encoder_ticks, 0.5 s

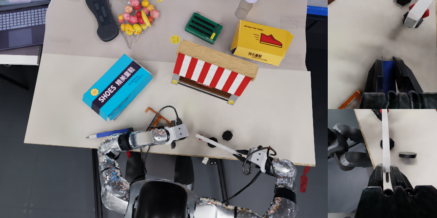R joints -9 -105 45 14 70 -35 74, 196 -260 65, 18 74 -65, 97 -25 -2, 12. L joints -48 33 -45 -26 -56 62 -1, 246 -60 10, 27 -72 -64, -93 -36 1, 18. Camera 154 24 919, 19 3 -98, 17 -99 1
1951,857,2561,2207,2849,1646,2888,12,1504,2419,1534,1756,1411,2751,2040,18

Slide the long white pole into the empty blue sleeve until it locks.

1949,852,2560,2185,2841,1658,2868,0,1441,2436,1576,1749,1359,2803,1999,2
